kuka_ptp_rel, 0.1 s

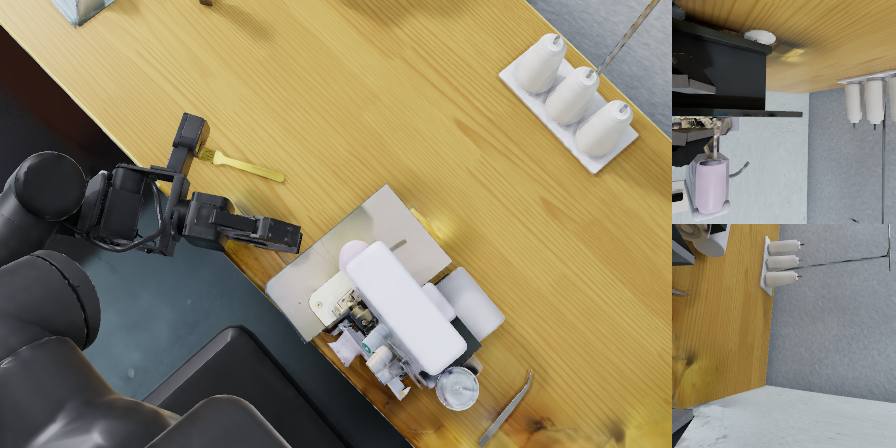R joints 69 -9 -7 -149 -8 2 4, 252 -226 169, 95 15 -28, 16 -99 2, 107. L joints 35 17 29 -110 92 70 -29, 252 202 101, 60 -80 -1, 0 -1 100, 31. Camera 165 18 1053, 15 16 -98, 74 -67 0

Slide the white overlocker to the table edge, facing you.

L: PTP_REL {A1 0.10, A2 1.75, A3 -1.69, A4 0.38, A5 1.04, A6 -1.69, A7 -0.05}
L: GRIP(30.6)
